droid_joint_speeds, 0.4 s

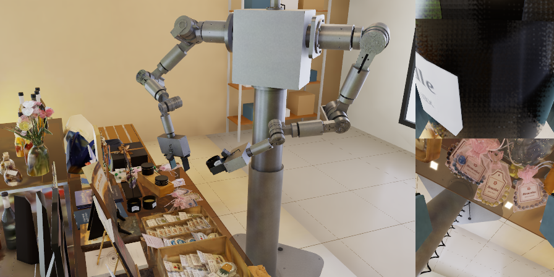R joints 111 -48 13 103 44 -61 -103, 188 -349 190, -11 21 -97, -28 -94 -17, 81. L joints -81 -108 152 -71 -12 28 32, 253 -132 256, 16 -84 -52, -98 -20 1, 63. Torso joints 349. Base. Camera 1574 505 916, -84 -43 -34, -46 89 0

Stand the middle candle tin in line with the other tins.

[0.24, -0.30, 0.22, 0.14, 0.34, -0.30, 0.55, 0.00, 0.00, 0.00, 0.00, 0.00, 0.00, 0.00, 0.00, 0.34, 0.000, 0.000, 0.000, 0.000]
